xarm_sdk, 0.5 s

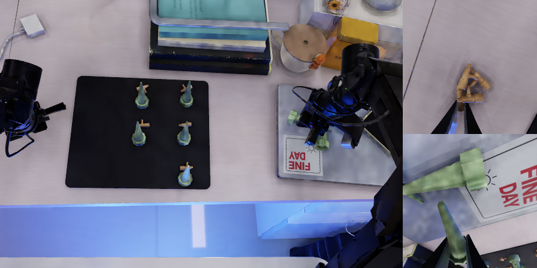R 367 -307 63, 11 25 -96, -89 46 2, 17. L 354 274 15, 30 14 -94, 40 -92 -1, 7. Camera 1 4 849, 38 -11 -92, -1 -99 11
right.set_servo_cartesian([366.5, -307.3, 63.4, 179.1, 15.7, -117.7])
right.set_gripper_position(167)
left.set_servo_cartesian([354.4, 274.1, 14.8, -179.3, -19.1, 23.2])
left.set_gripper_position(70)

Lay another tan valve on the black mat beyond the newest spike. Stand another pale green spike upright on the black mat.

right.set_servo_cartesian([362.8, -307.5, 105.4, 178.8, 4.2, -117.8])
right.set_gripper_position(21)
left.set_servo_cartesian([346.4, 267.7, 37.3, -179.9, -18.7, 23.3])
left.set_gripper_position(0)
